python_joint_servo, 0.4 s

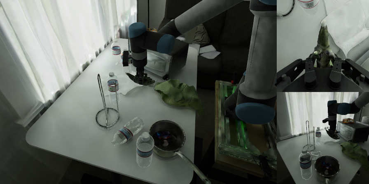R joints -188 -75 115 -130 -98 -29, 521 25 138, -3 -13 -99, 35 -93 11, 41. Camera 288 693 682, 26 -69 -67, -94 -35 0
arm.servo_j([-3.289, -1.302, 2.001, -2.263, -1.702, -0.508])
arm.gripper.move(0.041)

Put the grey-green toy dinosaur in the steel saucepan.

arm.servo_j([-2.982, -1.459, 2.246, -2.550, -1.648, -0.233])
arm.gripper.move(0.001)
